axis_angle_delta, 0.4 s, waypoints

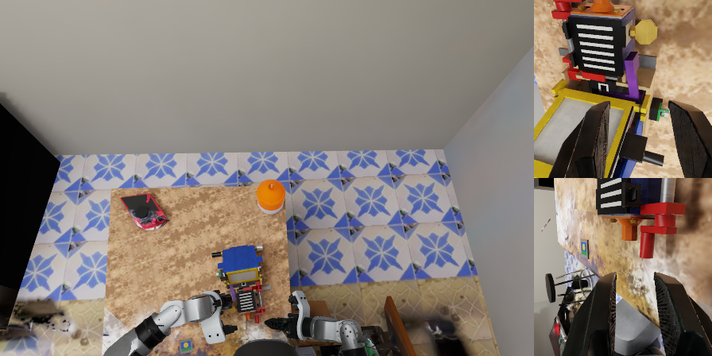R 161 -16 63, 16 84 -52, 10 -54 -84, 22. L 211 110 115, 21 -26 -94, -12 95 -29, 34. Camera 73 13 1146, 44 -3 -90, -3 -100 2

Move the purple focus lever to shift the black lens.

right position: -0.1 -1.2 0.5; rotation: -0.93 -0.01 -0.36 1.3; gripper: 2.2
left position: 0.2 1.1 -0.2; rotation: 0.90 0.00 0.44 2.9; gripper: 3.4
